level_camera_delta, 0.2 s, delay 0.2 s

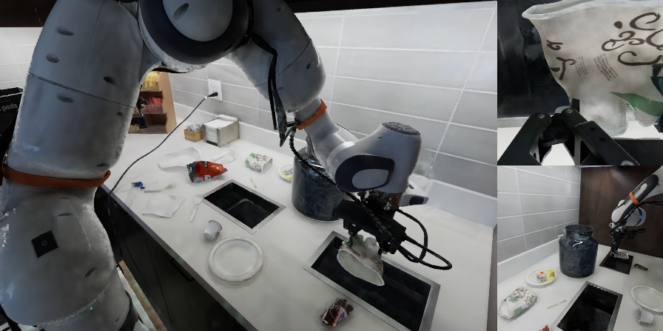R 305 512 460, 4 100 3, -69 0 72, 66. Camera 570, -1 49 87, 100 1 0

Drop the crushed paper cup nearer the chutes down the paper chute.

R506508507499499504460
